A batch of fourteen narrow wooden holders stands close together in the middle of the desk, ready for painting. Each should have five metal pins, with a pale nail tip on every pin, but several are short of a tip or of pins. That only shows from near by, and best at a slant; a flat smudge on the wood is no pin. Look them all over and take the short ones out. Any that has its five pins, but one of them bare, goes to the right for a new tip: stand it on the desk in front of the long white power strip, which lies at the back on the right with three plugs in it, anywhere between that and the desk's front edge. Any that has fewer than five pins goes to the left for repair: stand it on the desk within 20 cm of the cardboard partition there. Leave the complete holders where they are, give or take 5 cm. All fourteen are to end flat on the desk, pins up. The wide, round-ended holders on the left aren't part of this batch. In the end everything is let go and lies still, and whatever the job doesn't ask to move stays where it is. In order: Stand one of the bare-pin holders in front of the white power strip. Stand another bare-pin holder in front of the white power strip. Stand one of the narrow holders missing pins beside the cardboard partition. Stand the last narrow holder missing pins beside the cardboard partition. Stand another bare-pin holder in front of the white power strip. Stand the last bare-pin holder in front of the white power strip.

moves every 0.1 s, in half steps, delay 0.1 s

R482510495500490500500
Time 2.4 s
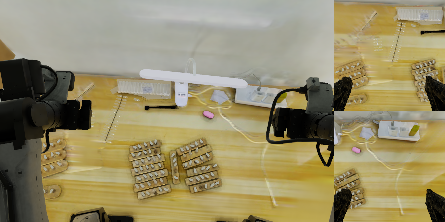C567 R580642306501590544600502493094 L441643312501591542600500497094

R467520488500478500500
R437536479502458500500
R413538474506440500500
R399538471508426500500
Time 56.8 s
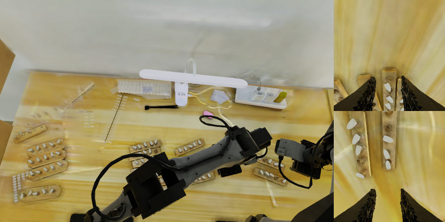C567 R606696288499600499538501592033 L548706290500600500522500403035

L498496498
L492500496
L494502498
L496502498
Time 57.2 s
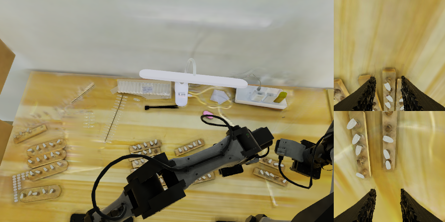C567 R606696288499600499538501592033 L549705290500600500522500402035

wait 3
L500508500
L500514500
L500522500
L500530500
L500530500
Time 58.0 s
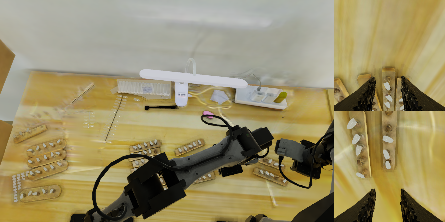C567 R606696288499600499538501592033 L548706290499600499522500402035

L502528502
L506520502
L506516502
L506514502
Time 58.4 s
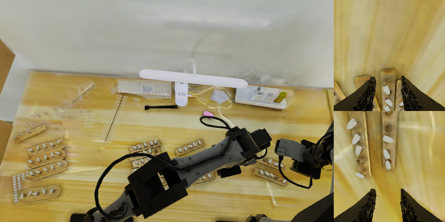C567 R606696288499600499538501592033 L548708290498600499522500402035

L504514502
L504514502
L504514502
L504512502
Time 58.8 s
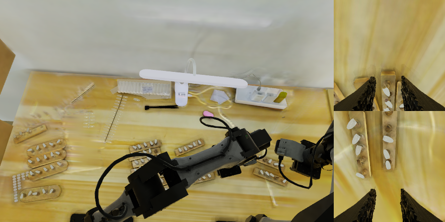C567 R606696288499600499538501592033 L548708290499600499522500402035

L504506502
L502504502
hold
hold
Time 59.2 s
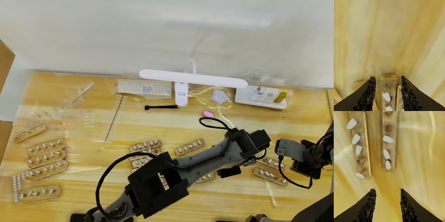C567 R606696288499600499538501592033 L548710290500600500522500402035

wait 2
L500504502
L502512502
L504498508502502494500
L505484512504502490500
L495480512504502492500
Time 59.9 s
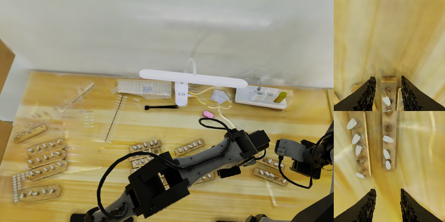C567 R606696288499600499538501592033 L548711290500600500522500402035

L489476512504502492500
L490472508504502492500
L494462510504502490500
L496478504502502494500
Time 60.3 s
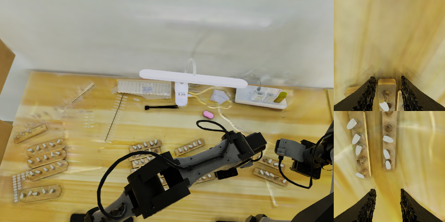C567 R606696288499600499538501592033 L546713289499600499522500402035

L498494500500502498500
L498492500
L498492502
L496492504
L496492504
L496492504
L496492504
L498492502
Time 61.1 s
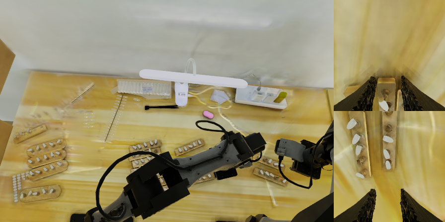C567 R606696288499600499538501592033 L546713289499600499522500402035

L498492500
L498492500
L498492500
L498492502
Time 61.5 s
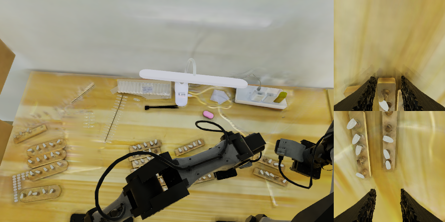C567 R606696288499600499538501592033 L546713289499600500521500402035

L498492502
L498492502
L498494502
L498494502
L498494502
L498494500
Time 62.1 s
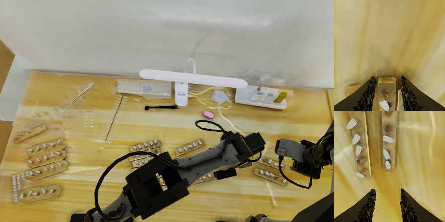C567 R606696288499600499538501592033 L546713289499600500521500402035

L500494500
L500494498
L500496498
L502496498
hold
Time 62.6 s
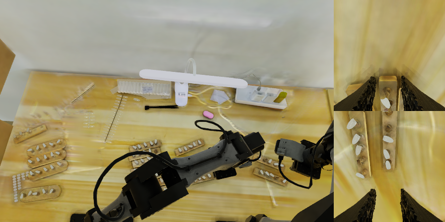C567 R606696288499600499538501592033 L546713289500600500521500402035

hold
hold
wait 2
L504498500500500500493
L502498502500500500493
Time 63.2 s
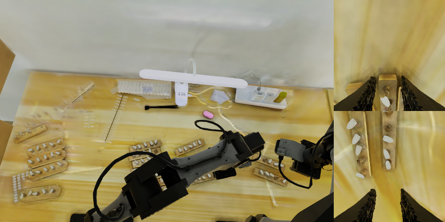C567 R606696288499600499538501592033 L545713289499600499521500402033

L504498502500500500486
L504498502502498498486
L506500502502500498486
L504502502500500500488
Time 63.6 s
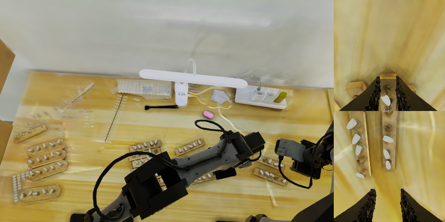C567 R606696288499600499538501592033 L545712289499600499521500402021

L502500502500498500493
L504500502500498500493
L500494500500500500493
L498486500
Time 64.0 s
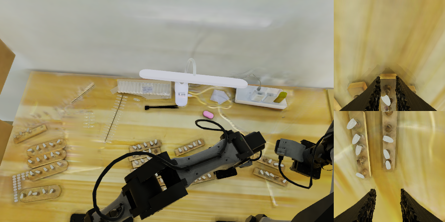C567 R606696288499600499538501592033 L546712289500600500521500402021

L498466498
L500446498
L502432500
L500428498
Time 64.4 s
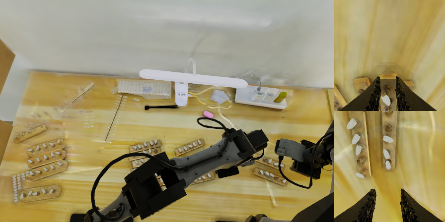C567 R606696288499600499538501592033 L547708290500600500521500402021

L496436496
L492444494
L490462492498498506490
L488476491498500506490
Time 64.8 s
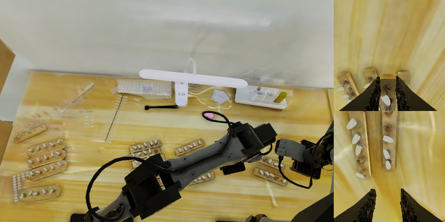C567 R606696288499600499538501592033 L549698291502600501521501402021

L488488491498500506490
L490496492
L494498494
L498498494
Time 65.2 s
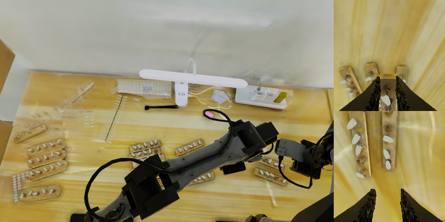C567 R606696288499600499538501592033 L548696290500600500521500402021

L498498496
L500500496
L500500496
hold
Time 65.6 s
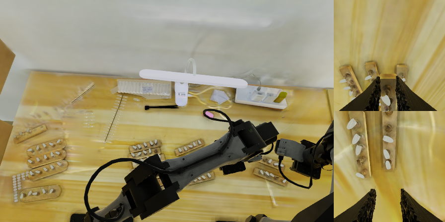C567 R606696288499600499538501592033 L547696290499600500521500402021

hold
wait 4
L482502505
L461502512500498500490
L429504523
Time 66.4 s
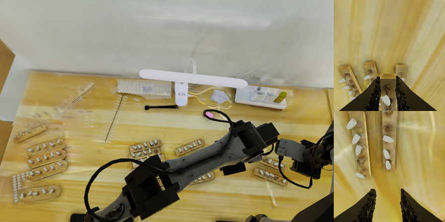C567 R606696288499600499538501592033 L547696289498600499521500402021

L410498534502496496490
L387494553504496492490
L375496560504498490490
L363500562504500490490
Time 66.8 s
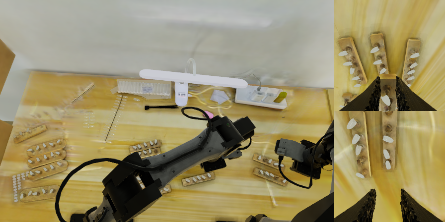C567 R606696288499600499538501592033 L530696293495600497527499404021

L357506561506502490490
L355508561510504492490
L353508561514506493490
L353508561514506495490
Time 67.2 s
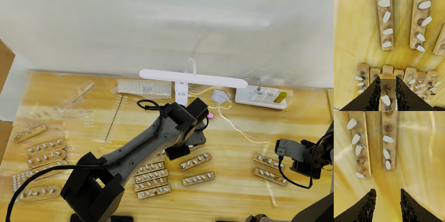C567 R606696288499600499538501592033 L504695301498600498534499406021

L351510561512508497490
L347510561508508496490
L345512559506508498490
L345514555504510498490
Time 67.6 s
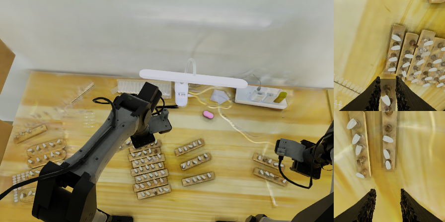C567 R606696288499600499538501592033 L478695311500600501540501408021

L345514551502512500490
L346514549500512500490
L345514555496512500490
L345516557496512500490
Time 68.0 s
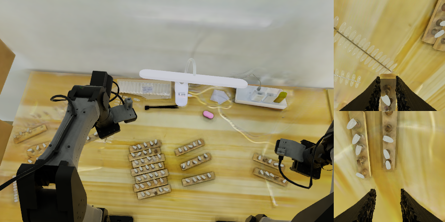C567 R606696288499600499538501592033 L451695319499600502544502410021

L346520549494512500490
L348520537492512498490
L348520535492510498490
L350522533492510498490
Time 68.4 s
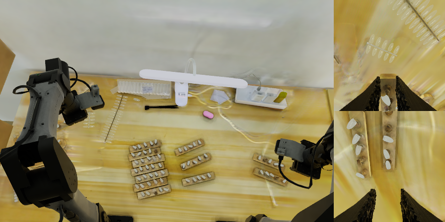C567 R606696288499600499538501592033 L424695330498600504547504412021

L356524529490508496490
L371532524490508496490
L383540519488508493490
L416562506488508493490
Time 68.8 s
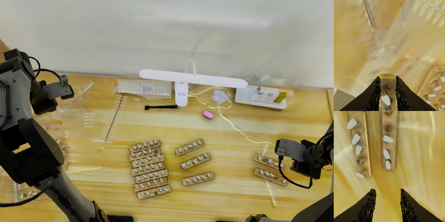C567 R606696288499600499538501592033 L399695338496600505549506413021

L440580499488510491490
L475590487488510491490
L486588491492508494490
L494574496496506496490
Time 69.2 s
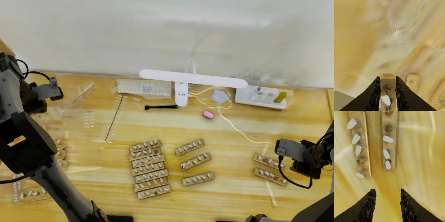C567 R606696288499600499538501592033 L390703339498600501548502412021

L494570498496506496490
L492560498496504496490
L494554496496504496490
L494546494496504496490
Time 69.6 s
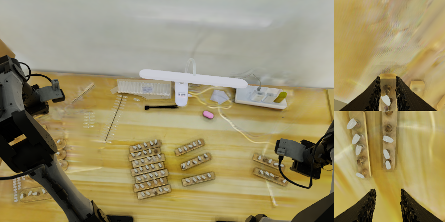C567 R606696288499600499538501592033 L390707340498600501547502412021

L496544492496504496490
L496544492496504496490
L496544490496504496490
L496538492496504496490
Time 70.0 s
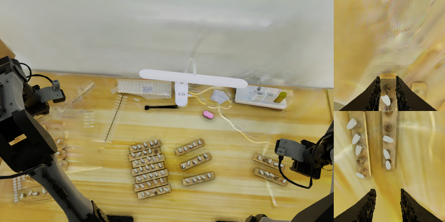C567 R606696288499600499538501592033 L390708340498600501546502411021

L496524494
L498508500
hold
hold
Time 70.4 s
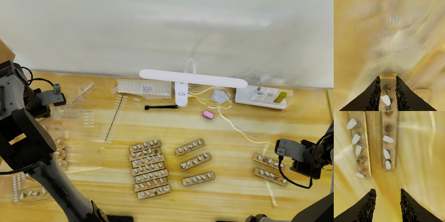C567 R606696288499600499538501592033 L389712339499600500545500411021

hold
L504500500500500498514
L502500500500500498514
L502500500500500498510
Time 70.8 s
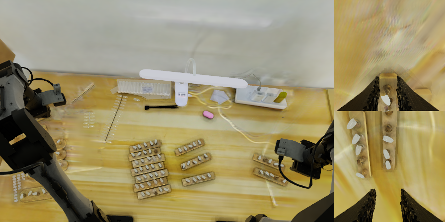C567 R606696288499600499538501592033 L389712339499600500545500411029

hold
hold
hold
R478500501500498500511 L502484500
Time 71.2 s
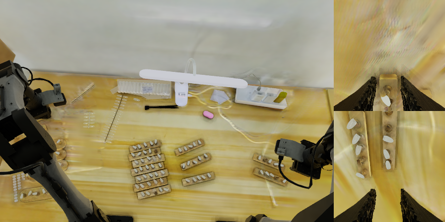C567 R606696288499600499538501592033 L389712339500600500545500411034

R458500502500496500510 L504468500
R420500504500492500505 L504436502
R394498503500490498500 L508406502
R364496506502488498500 L516394493
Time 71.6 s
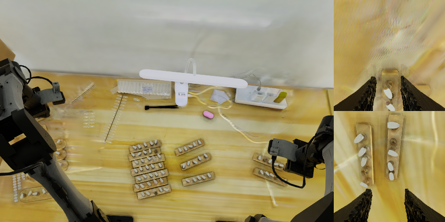C567 R598697289498600498533502594043 L388708340499600501545501411034

R348496503502490498500 L529396475
R334500502500490500500 L540412458492498496540
R332502498500494500500 L542414454496498498540
R332502496498496500500 L538416460502498502540
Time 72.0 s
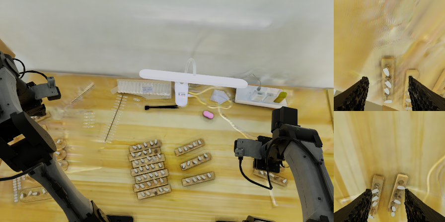C567 R572696292500600500517500598043 L389700338501600499545499411063

R334504494498496500500 L536426466502498502521
R336502500498496500500 L527444477502498502512
R333500512500496500500 L523460487
R329496524504496502500 L521466489
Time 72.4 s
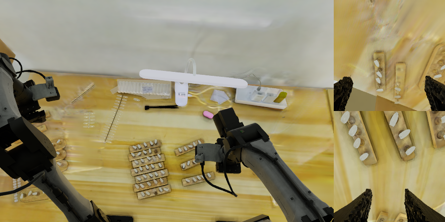C567 R544698291501600497503503600043 L392694335500600500545500411093

R327494524506494502500 L518466491
R325496524506492502500 L518464491
R323496522504490504500 L518464491
R325498518502490502500 L516466493
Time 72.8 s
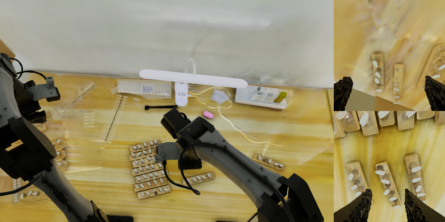C567 R515698294501600498492502600043 L392693334501600499545499411093

R331498512500490500500 L510474494
R348500505498490498500 L504488494
R362500500498490498500
R386504495496492496500 L498506500
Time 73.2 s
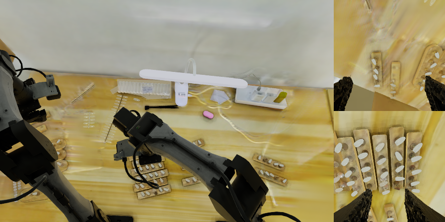C567 R485698298498600500483499598043 L394689333500600500546500411093

R400508493496492494500 L498504500
R430522489494494492500 L498504500
R453534488494496492500 L498504500
R485540485494500490500 L498504502
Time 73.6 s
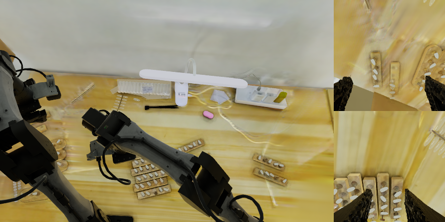C567 R467700299497600501477499597043 L395689333500600500546500411093

R496538490496500492500 L496502502
R498524492 L496502502
R498518492 L496502502
R498516492 L496502502
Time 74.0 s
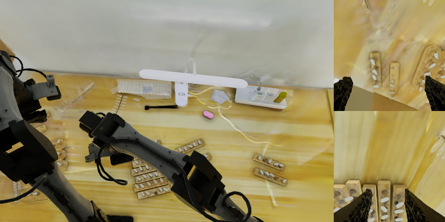C567 R466703298500600499477501597043 L395689333500600500546499411093

R498516492 L496502502
R498516492 L496502502
R498516492 L496502502
R498516494 L498502502
R500514496 L498502502
R500510498 L498502502
R500504500 L498502502
